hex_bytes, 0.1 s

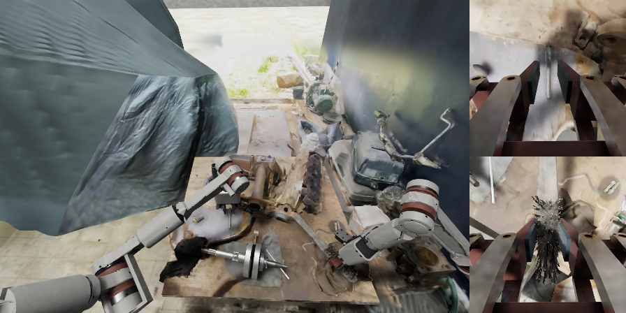R 276 638 301, -7 96 27, 84 -9 53, 24. L -34 696 512, 1 97 26, 100 -1 1, 24. Base. Camera 745, -1 64 76, 100 2 0

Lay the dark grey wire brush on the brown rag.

7738B687F7E58317FAFFF80E80C84E800800800B3C800800800
